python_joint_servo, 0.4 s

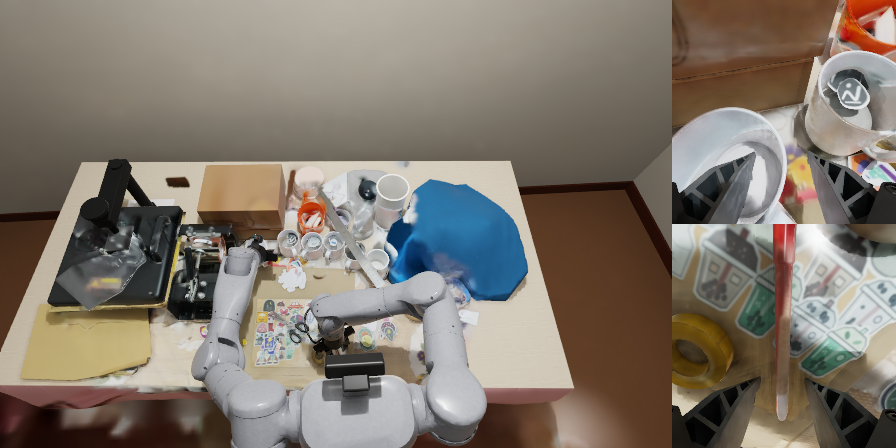R joints -18 -82 -26 -87 162 32 -66, 234 28 15, -24 -12 -96, 45 -89 0, 33. L joints 54 -57 -58 -60 -33 45 -13, 605 274 67, 59 -17 -79, -26 -96 1, 40. Camera -90 34 1391, 52 -2 -86, -5 -100 -1
right.servo_j([-0.315, -1.429, -0.452, -1.520, 2.831, 0.562, -1.152])
right.gripper.move(0.033)
left.servo_j([0.949, -1.002, -1.021, -1.048, -0.583, 0.780, -0.223])
left.gripper.move(0.040)

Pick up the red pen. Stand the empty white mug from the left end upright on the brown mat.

right.servo_j([-0.315, -1.428, -0.452, -1.521, 2.831, 0.562, -1.153])
right.gripper.move(0.000)
left.servo_j([0.941, -1.002, -1.013, -1.046, -0.583, 0.787, -0.220])
left.gripper.move(0.000)
